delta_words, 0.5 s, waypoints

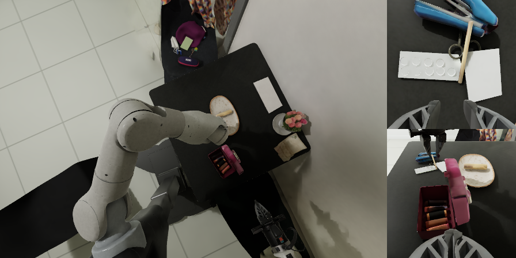R 283 735 -278, -37 50 78, 91 0 43, 0. L 48 856 66, -13 98 14, 61 -3 79, 22. Camera 940, 1 100 7, 100 -1 0

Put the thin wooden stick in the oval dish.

R tipaway 0 L left 13 down 3 away 29 cw 8 tipleft 3 close 1
